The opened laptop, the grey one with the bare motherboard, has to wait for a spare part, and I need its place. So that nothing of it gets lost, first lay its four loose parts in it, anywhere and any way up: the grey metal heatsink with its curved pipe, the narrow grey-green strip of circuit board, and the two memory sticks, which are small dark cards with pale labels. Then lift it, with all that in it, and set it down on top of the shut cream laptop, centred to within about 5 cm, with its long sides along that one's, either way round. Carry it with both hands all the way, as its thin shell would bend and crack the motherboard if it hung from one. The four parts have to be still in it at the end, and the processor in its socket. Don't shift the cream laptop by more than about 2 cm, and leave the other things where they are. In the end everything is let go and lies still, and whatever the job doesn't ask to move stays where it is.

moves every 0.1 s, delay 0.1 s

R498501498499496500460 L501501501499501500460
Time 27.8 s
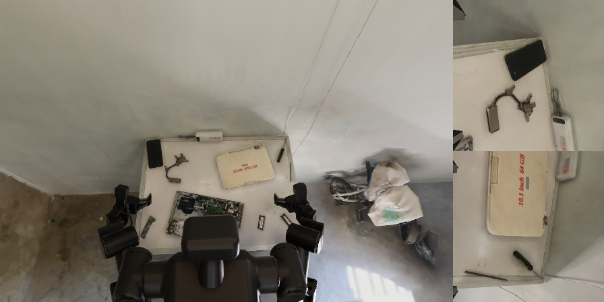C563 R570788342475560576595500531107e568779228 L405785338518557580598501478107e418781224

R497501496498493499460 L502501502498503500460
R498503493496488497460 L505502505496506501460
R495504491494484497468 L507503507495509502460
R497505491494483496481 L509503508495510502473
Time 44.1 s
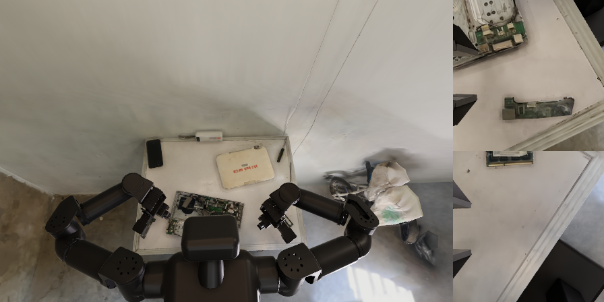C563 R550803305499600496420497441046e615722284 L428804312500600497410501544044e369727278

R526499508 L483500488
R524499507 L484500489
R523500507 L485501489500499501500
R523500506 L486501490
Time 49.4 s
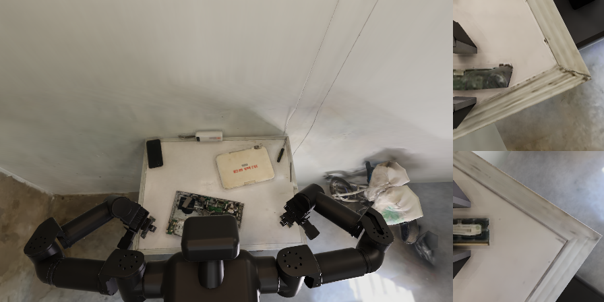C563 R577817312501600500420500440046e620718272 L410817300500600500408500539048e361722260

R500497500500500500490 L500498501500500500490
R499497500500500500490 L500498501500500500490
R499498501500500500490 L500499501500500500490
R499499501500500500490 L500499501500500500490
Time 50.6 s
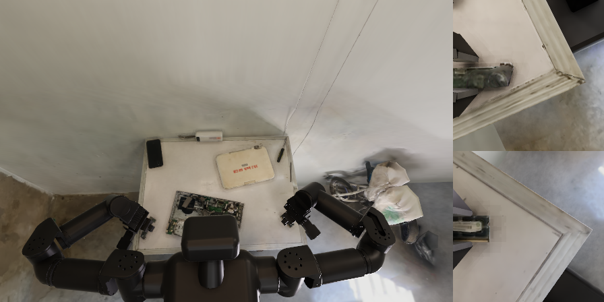C563 R575811310501600498420500440028e620718273 L411814300500600499408501539030e361721260

R462477510 L514475508
R463491510501498500490 L517484509501501500490
R466497506 L519489508
R466498505 L520493509
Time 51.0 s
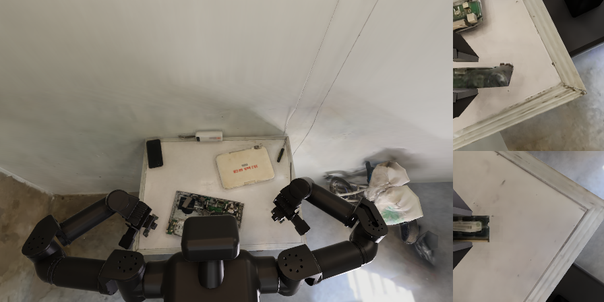C563 R562803314501600499420500439028e617719281 L417805301500600499408501539030e362721262

R465499506500499501490 L523496509500500500490
R471499504 L520498506
R471499504 L519499507
R466499505500498500490 L521499507500501501490
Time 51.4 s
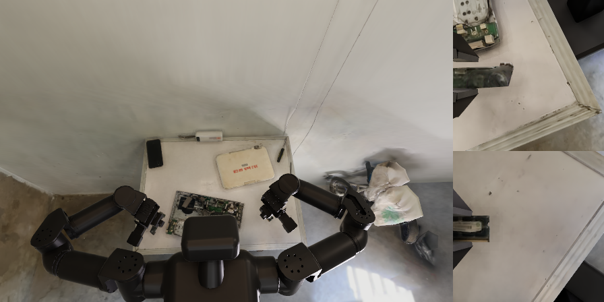C563 R549803316501600498421499439028e611723291 L425804304500600499408501539030e364724268

R474499504 L517499506
R475499504 L518499506
R470499505 L521499507499500500490
R464499504499498501490e476512521 L524500507
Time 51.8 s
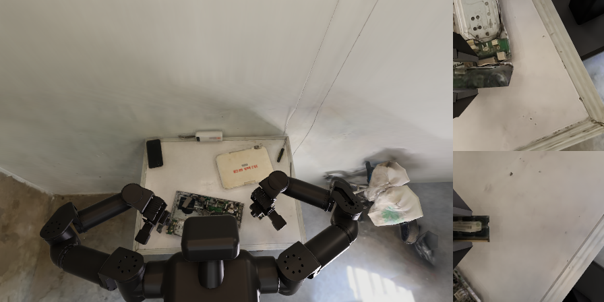C563 R536803318501600498422499438028e603726299 L434804305500600497408501540030e368728275

R467499505e476512519 L523500508e512515516
R468499504 L521499507e512515515
R469499503 L522500505
R472499503499499500490 L520501505499500500490
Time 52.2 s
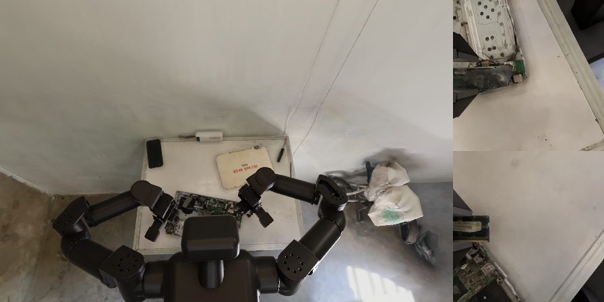C563 R523803320500600497422498437028e594729307 L442804308499600498408500540030e373733282

R474499503 L519501505
R476499505500498501490 L518502505
R477499504 L517502506
R478500504 L515503505499500500490
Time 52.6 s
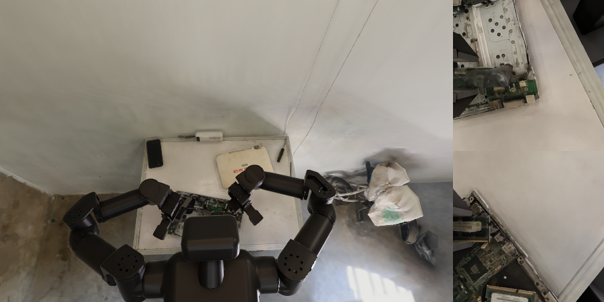C563 R514803321500600496423497436028e587731312 L449805309499600497408501540030e377736287

R479501503499499500490 L514503505
R481502502 L513504505
R482503503 L512505504499501500490
R484504502500499500490 L510508504
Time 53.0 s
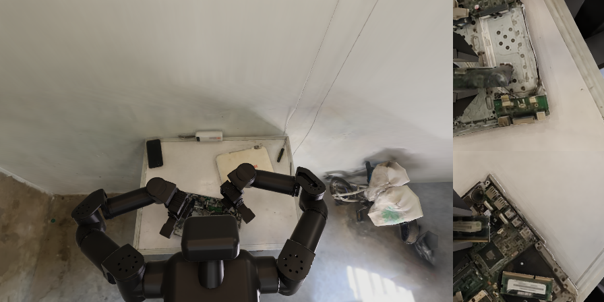C563 R506805322500600495424496435028e579732316 L455807311500600495408502540030e381739291

R486506502 L508509503
R489509501499499500490 L506510501
R492509500 L504509501
R495507500e494509499 L503507500e503499504
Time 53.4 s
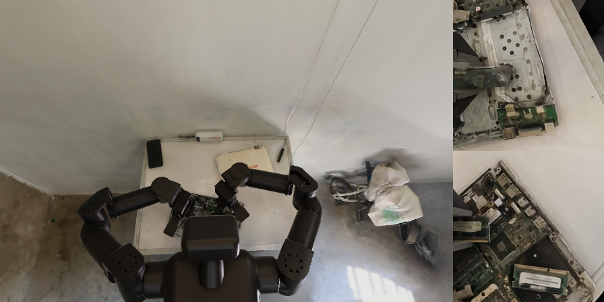C563 R501808323500600495424496435028e574734317 L457810312499600495409501540030e384740293

R497506499e496508498 L502505500e502498504
R497505499 L500504502
R498504500 L500504503
R498504501 L500504501
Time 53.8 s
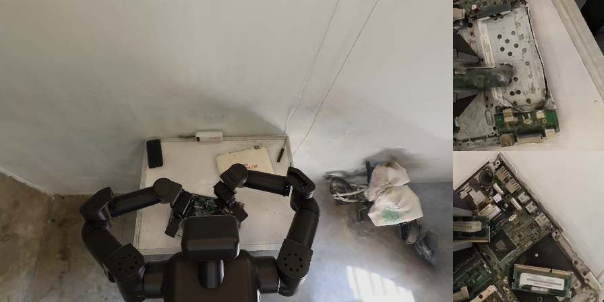C563 R500810323500600494424496435028e573736317 L458812312499600495408502540030e385741293

R498502500 L501503500
R498502500 L501503500
R499504500 L500503500
R499503500 L500503500
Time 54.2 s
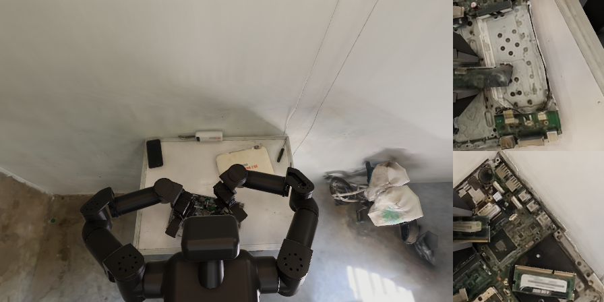C563 R500812323500600495424496435028e572737317 L458814312499600495408502540030e385741293

hold
hold
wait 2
R500499500500499500514 L500499500499500500515
R500498500500499500514 L500499500499500500515
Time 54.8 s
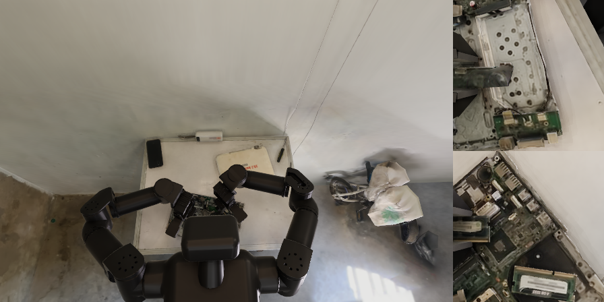C563 R500812323500600494425496434028e572737316 L458814311499600494408502540031e385741293

R500494500500500501512 L500494500500500500512
R500490500 L500490501
R503484500501503500500 L497483502501499500500
R505479498501506499500 L494478504501497500500
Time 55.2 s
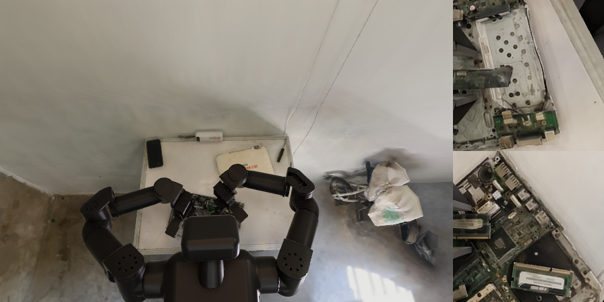C563 R500810322499600494425495434040e573737316 L458812311499600494409502541043e385740293

R510482495500511499500 L489480506501496500500
R514487492500515500500 L485484507501495501500
R517493489500516499500 L481489507500494501500
R517497487500515499500 L481493508500494500500
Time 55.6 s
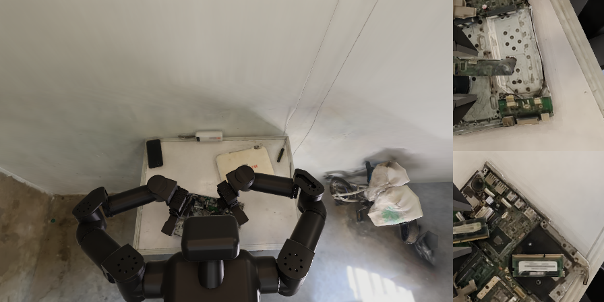C563 R504803320499600495414497449041e581735314 L453805312499600494407501535043e381736291

R515499487500515499500 L481496508501494500500
R515500487500515499500 L482497507501494501500
R514501488499515500500 L482498506500494501500
R514501489499516499500 L484499506500494500500
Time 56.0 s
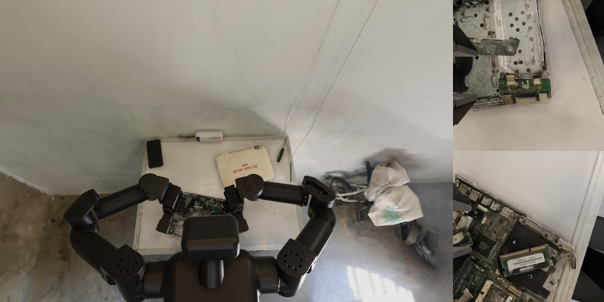C563 R509803315499600495405498469041e590736308 L446804315499600494404500528043e377734288

R514502490500516499500 L484501506500494500500
R512503489499515499500 L485502506500494500500
R508502493499509499500 L491501503500496500500
R506503494500508500500 L492502502500496500500
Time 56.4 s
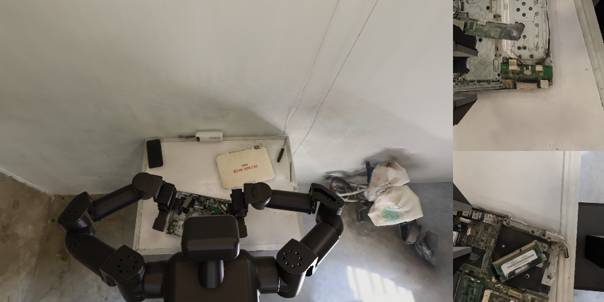C563 R514804312499600495400499490041e597737302 L441805317499600494402500521043e374732285

R507504495500511500500e509496494 L492503503500496500500
R507504494499509499500e507496495 L492503503500496501500
R506504496499507499500 L495504502500496500500
R504504497500508499500 L496504501500497500500
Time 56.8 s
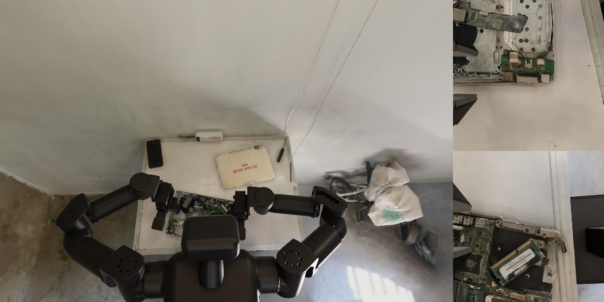C563 R516805310499600495400499505041e600737299 L438806318499600494401500516043e373732283

R504505496500508499500 L496504501500497500500
R503505495499507499500 L497504502500497500500
R503504496499504499500 L497502501
R502504497499503500500 L498502501500498500500
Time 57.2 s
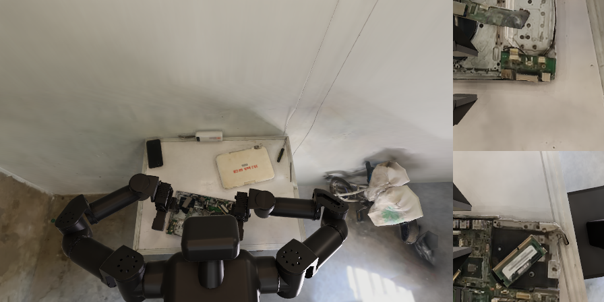C563 R517807309499600495401500515041e600738297 L437808318499600494401500513043e372732282

R502505498499504500500 L498504501500497500500
R502503498 L499503501
R502502498e501496502
R502501498
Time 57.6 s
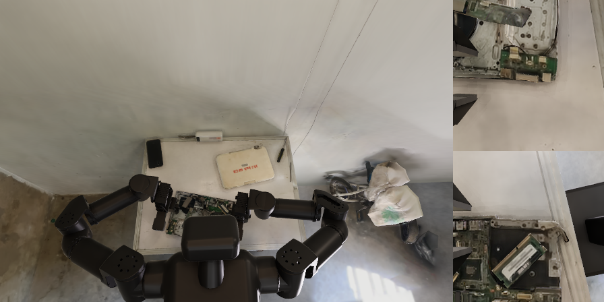C563 R517808309498600494402500518041e601738297 L437809318499600494401500511043e372733282

R502500500
hold
hold
hold
R501502500500500500481 L500502500500500500476
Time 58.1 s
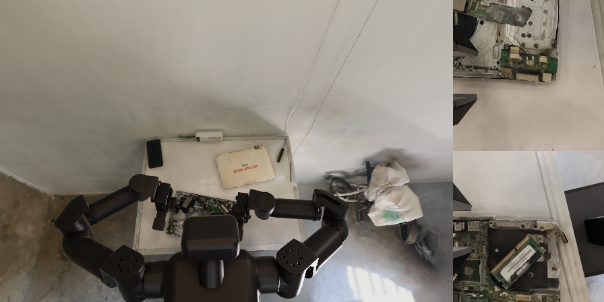C563 R517808309499600494402500518041e601737297 L437809318499600494401500511043e372733282

R501505500500500500481 L500506499500500500476
R502507500500500499487 L501508499500500500484
R502507499 L501508499
R500505498 L501505499
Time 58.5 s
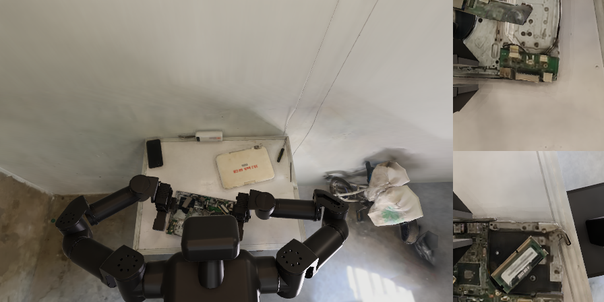C563 R518809309499600494402500518023e601737297 L437811318499600494401500511021e372733282

R499504499 L501505499
R499505499 L501506499
R499505499 L501506498
R499505498 L501505499
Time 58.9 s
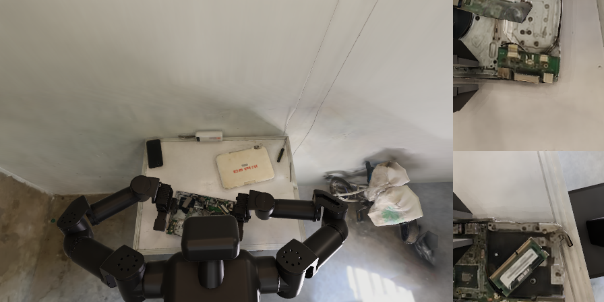C563 R518811309500600494402501519023e601738297 L437813318499600494401500511020e373734282

R499505498 L501504499
R500505498 L500504499
R500505499 L500505499
R500503499 L501503499
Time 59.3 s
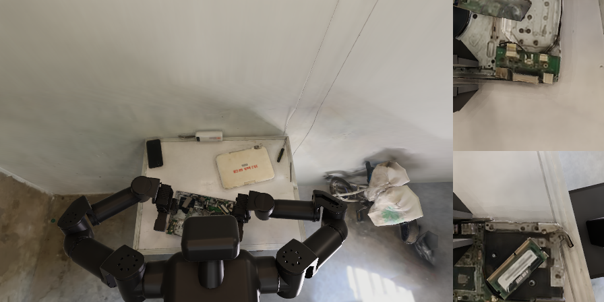C563 R518813309500600494402501519023e600739297 L437814318499600494401500510020e373734282

R499502499 L501502499
R499501499 L501502499
R499501499 L501502499
R499501499 L501502499
R499501499 L501502499
R499501499 L501502499
R499501499 L501502499
R499501499500500501488 L501501499500501500487
R499500499500500501488 L501500499500501500487
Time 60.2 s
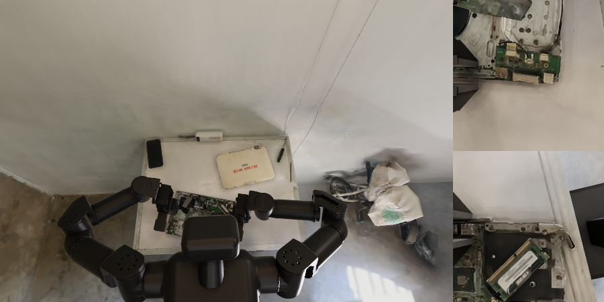C563 R518813309500600494402501518020e600739297 L437814318500600494401501511015e373735282

R498500499500500501490 L499500499500501501492
R498500499500500501495
hold
hold
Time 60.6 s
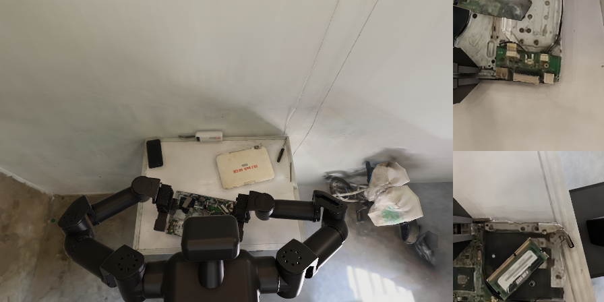C563 R518813309499600494402500518012e601739297 L437814318499600495401500511006e373735282

hold
L500500499500500500507
R500500499500500500488 L500500499500500500490
R500499499500500500488
R500497499500500500489 L500497499
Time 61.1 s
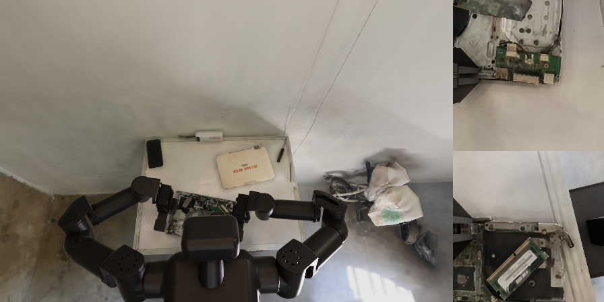C563 R518813309499600494402500518012e601738297 L437814318499600495401500511005e373734282

R500494499 L500494499
R500488500 L500488501
R499483502 L500483503
R500478505 L500478506
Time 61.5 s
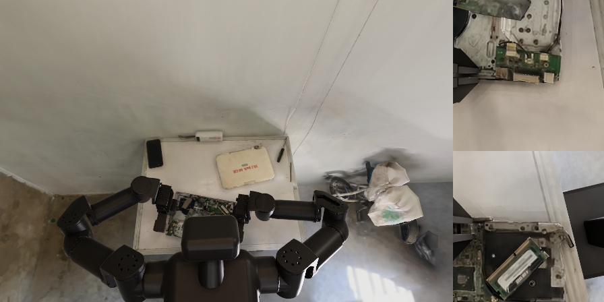C563 R518810308499600493402500518012e601738296 L437812317499600493401500512005e373734282

R501475506 L501475507
R505477513502499500490 L505477511
R508480519502498500490 L508480514502497500496
R514486527502497500490 L514486519502496500497
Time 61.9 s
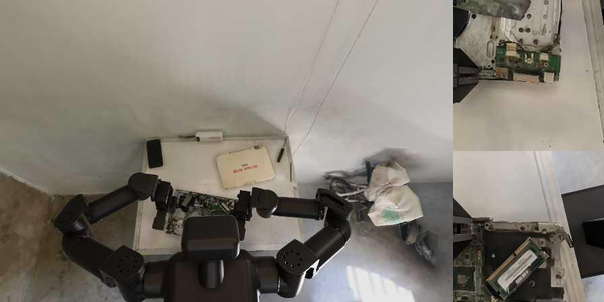C563 R520801311499600493401500517012e603734297 L439803319499600493401500510005e373732284

R518490533502496500490 L518490523502496500496
R513493524 L513494518502497500496
R512495524502498500490 L512496518502497500497
R516497529501497500490 L516498520502496500497
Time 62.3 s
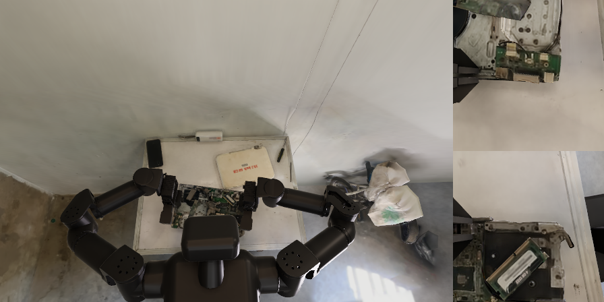C563 R526800319500600495401500512012e605730296 L444801324499600494400500506004e376732288

R516497529501498500490 L517497520502496500497
R516497529502498500490 L516497520502496500497
R517496532502497500490 L518497522502496500496
R516496530502497500490 L517497521502496499497
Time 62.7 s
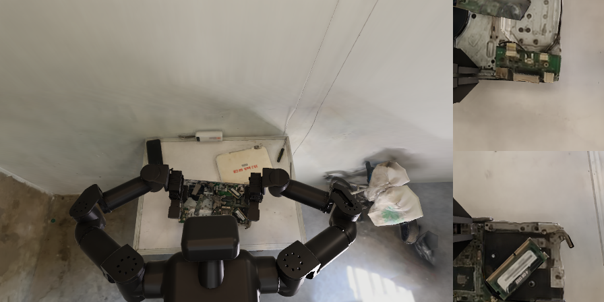C563 R533800330500600495400500507012e605727297 L451802330499600495400499501005e382734293

R516496531502497500490 L517496521502496500496
R517496533502497500490 L518497522502495500497
R516496530502497500490 L516497521502496500497
R515496530502497500490 L516497521502496500497e515494516
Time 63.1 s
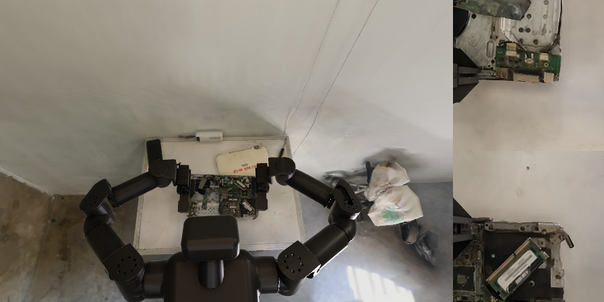C563 R540800340500600496400500502012e604726299 L458802337500600496400500496004e388736299

R517496534502497500490 L519496523502495500497e517493517
R515496531502497500490 L516496522502496500497
R515496530502497500490 L517496521502496500497
R517496533502496500490 L519497522502495500497
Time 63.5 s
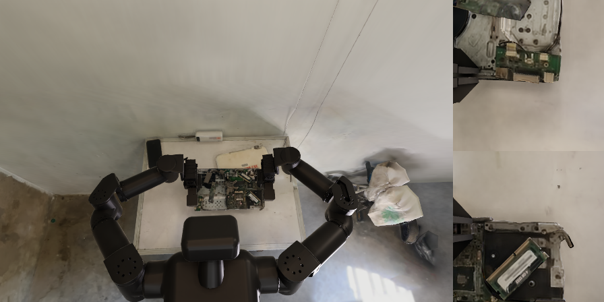C563 R547800351500600498400500497012e601724303 L465802344500600497400500491005e395735304

R516495530501497500490 L517497520502496500496
R515495530501497500490 L517497521502496500497
R517496533502497500490 L519497523502495500496
R515495530502498500490 L517496521501496500497
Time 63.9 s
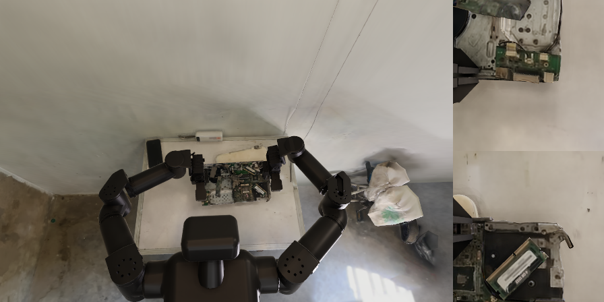C563 R554800362500600498400500492012e595723308 L473802350500600498401500486004e402735309

R515496530501497500490 L517497521501496500497e521493513
R515497531501497500490 L518498521501496500497e522492512
R512496526501498499490 L515498519502496500497
R509499521501498500490 L512501515501497500497
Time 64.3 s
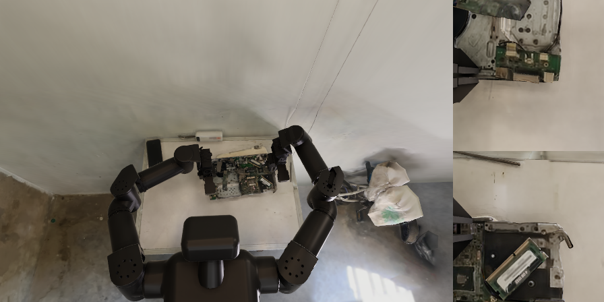C563 R560801373500600498401500487012e585722315 L480802357500600498402500481004e411734313

R508501518 L510503513
R506501515 L508503511501498500497
R504499512501499500490 L506502509
R503500509 L504503507
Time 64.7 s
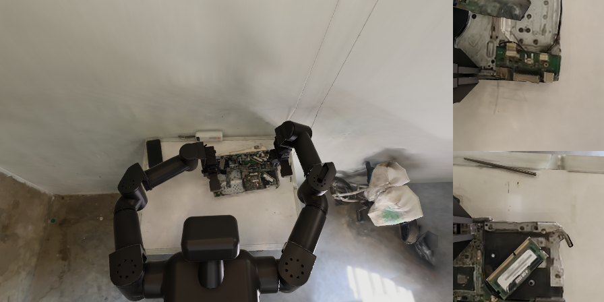C563 R564803379499600499401499485012e577720319 L484804361500600499402500478004e417734315

R503501506 L503504505
R502502505e495491503 L502504504501499500496
R502502505e495490503 L502504504
R504499505 L503503504
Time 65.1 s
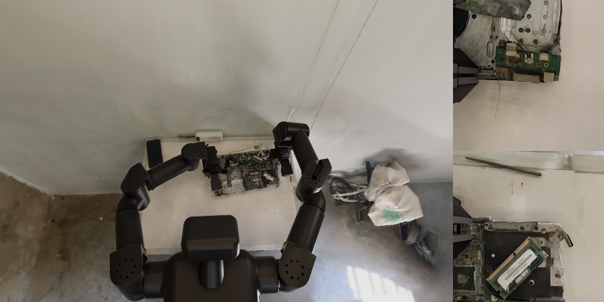C563 R564805380499600499401499485012e575719321 L485806362500600499403500478004e419735315

R502500504 L502503503
R501501503 L502503503
R501502503 L501503502
R500501502 L501501502
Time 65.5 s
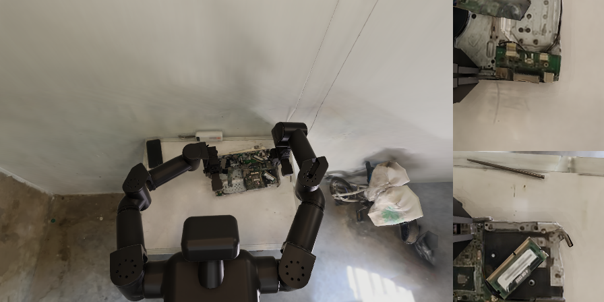C563 R565806381500600499401499484012e573718321 L486808362500600499403500477005e420735315

hold
hold
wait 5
R500499501501499499527 L500499501500499500534
R500498501501499499527 L500499501500499500534
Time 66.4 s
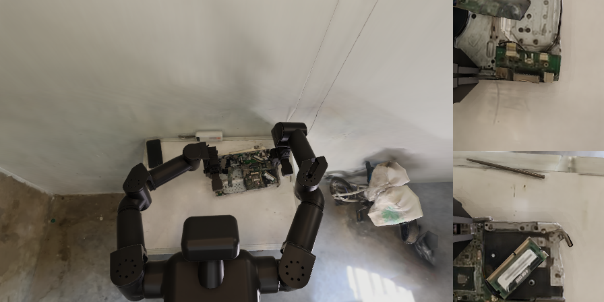C563 R565806382501600499401501484016e573718322 L486808363500600500403500477011e420735315

R500494501500500500521 L500493501500499500527
R500490501500500500506 L500488500500499500509
R502482499 L495478497
R503475496 L488470495
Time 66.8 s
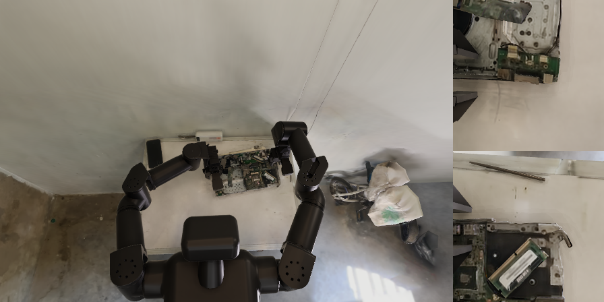C563 R565804381501600499401500484037e574717321 L485805362500600499403499476037e418734315

R508468493 L479465491
R508464490e528476489 L474463487
R510467489e527475488 L473467486
R516471489 L474470487
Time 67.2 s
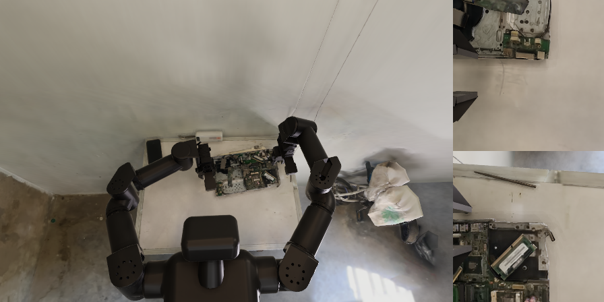C563 R566792377499600499401499484037e582711318 L477792357500600499403499476037e408730313

R511480491 L480478490e476481493
R506487494 L487485495e483480496
R503494496 L492492499
R502497498e503493498 L497497500
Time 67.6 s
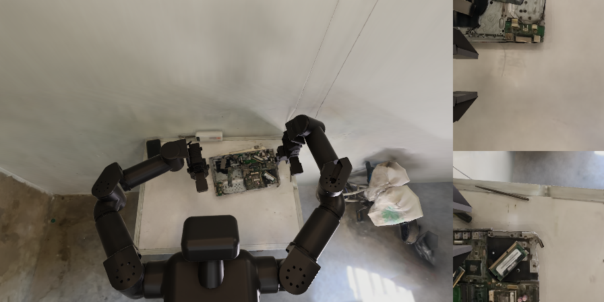C563 R570785374500600499401500484037e588706315 L470784354500600499403500476037e399725311

R502499499e501494499
R502498500
hold
hold
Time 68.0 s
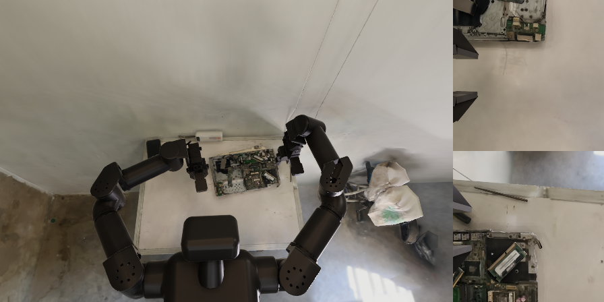C563 R570785374500600499401500484037e588705315 L470784354500600499403500476037e399724310

hold
hold
hold
hold
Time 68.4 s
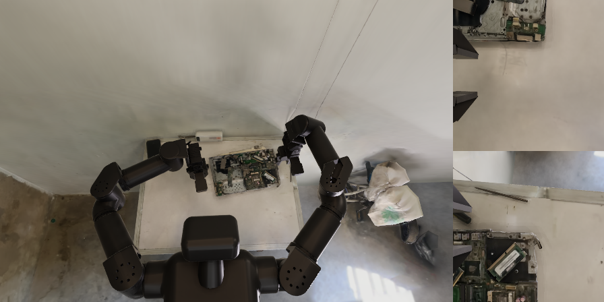C563 R570785374500600499401500483037e588705315 L470784354500600499403500476037e399724310

hold
hold
hold
hold
